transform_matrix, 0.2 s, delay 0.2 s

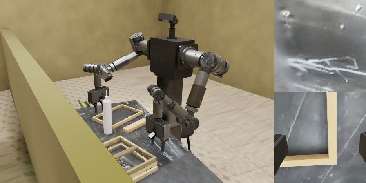R 500 -162 90, 0 2 -100, 97 25 1, 54. L 447 428 83, -2 1 -100, 2 -100 -1, 80. Camera 1248 1417 859, -53 -78 -34, -83 56 0
right matrix: -0.250 0.968 0.002 0.500 0.968 0.250 0.020 -0.162 0.019 0.007 -1.000 0.090; gripper: 0.054
left matrix: 1.000 0.023 -0.021 0.447 0.023 -1.000 0.008 0.428 -0.021 -0.008 -1.000 0.083; gripper: 0.080

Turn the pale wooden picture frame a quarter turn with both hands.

right matrix: -0.285 0.959 -0.005 0.508 0.959 0.285 0.008 -0.147 0.009 -0.002 -1.000 0.091
left matrix: 1.000 0.021 -0.020 0.447 0.022 -1.000 0.009 0.428 -0.020 -0.009 -1.000 0.083
